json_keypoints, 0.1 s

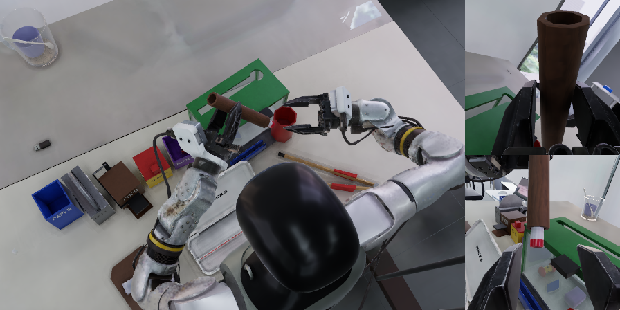R 253 -175 176, 48 87 -5, 87 -47 14, 43. L 290 -66 255, 62 -77 16, -70 -45 56, 25. Camera -51 124 968, 34 -19 -92, -49 -87 0
{"right": {"points": [195.2, -279.6, 181.6, 225.8, -159.8, 171.5, 280.7, -189.7, 180.4]}, "left": {"points": [215.8, 26.5, 236.3, 274.6, -75.8, 267.8, 306.3, -55.4, 242.6]}}

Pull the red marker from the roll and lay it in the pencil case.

{"right": {"points": [185.7, -281.7, 171.4, 217.7, -161.9, 163.5, 273.0, -193.3, 172.5]}, "left": {"points": [215.8, 26.4, 236.6, 283.5, -70.1, 261.0, 297.4, -61.1, 249.8]}}
